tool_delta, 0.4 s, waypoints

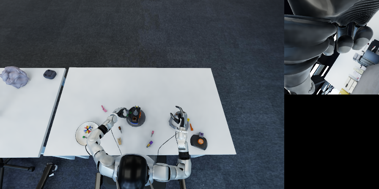R 218 847 341, -80 -19 57, 57 -54 62, 47, tips -38 66 133, -36 126 131, -32 75 77, -47 78 73, -57 81 60. L -108 1067 396, 69 71 -10, 4 10 99, 39, tips 12 71 133, 10 124 131, 14 81 76, 29 84 75, 42 84 66. Camera 1121, 2 88 48, 100 -2 0

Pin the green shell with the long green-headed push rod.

R500500500500500500503i500500500 L515501487499501499505i500500500
